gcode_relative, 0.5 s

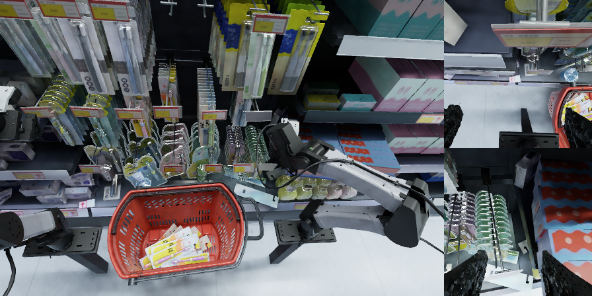R 260 -319 153, 78 -19 -60, -18 -98 8, 51. L 190 444 284, 48 1 -88, 0 -100 -1, 94. Camera -256 -6 804, 60 -12 -79, -7 -99 9

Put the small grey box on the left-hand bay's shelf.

T1 G91 G1 X53.1 Y11.9 Z-43.9 A-2.3 B-8.1 C-6.2 S50.2
